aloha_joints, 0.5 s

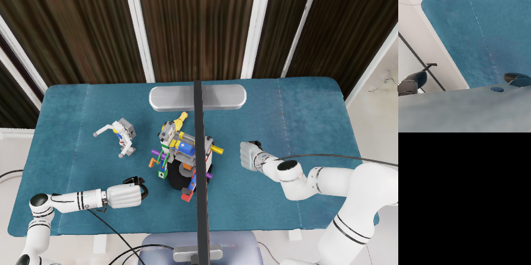R joints 83 -33 12 -123 -127 -25 16, 393 -250 257, 10 -70 -71, 46 66 -60, 101, tips -15 70 143, -23 158 148, -24 69 86, -40 74 74, -55 78 62. L joints -19 -97 -82 -48 41 -90 175, 368 194 158, 67 -28 -69, -29 -95 10, 15, tips -13 98 114, 3 115 148, 10 72 83, 28 75 80, 45 79 71. Camera -43 0 1238, 49 -2 -87, -6 -100 -1
[-0.334, -1.694, -1.439, -0.846, 0.711, -1.579, 3.050, 0.14, -0.013, 0.098, 0.114, 0.003, 0.115, 0.148, 0.010, 0.072, 0.083, 0.028, 0.075, 0.080, 0.045, 0.079, 0.071, 1.451, -0.578, 0.204, -2.150, -2.225, -0.445, 0.283, 0.95, -0.015, 0.070, 0.143, -0.023, 0.158, 0.148, -0.024, 0.069, 0.086, -0.040, 0.074, 0.074, -0.055, 0.078, 0.062]

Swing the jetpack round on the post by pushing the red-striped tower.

[-0.627, -1.711, -1.350, -0.501, 0.849, -1.717, 3.391, 0.00, -0.013, 0.098, 0.114, 0.003, 0.114, 0.148, 0.010, 0.072, 0.083, 0.028, 0.075, 0.080, 0.045, 0.079, 0.071, 1.450, -0.578, 0.204, -2.150, -2.225, -0.445, 0.282, 1.00, -0.015, 0.071, 0.142, -0.023, 0.158, 0.148, -0.024, 0.069, 0.086, -0.040, 0.074, 0.074, -0.055, 0.078, 0.062]
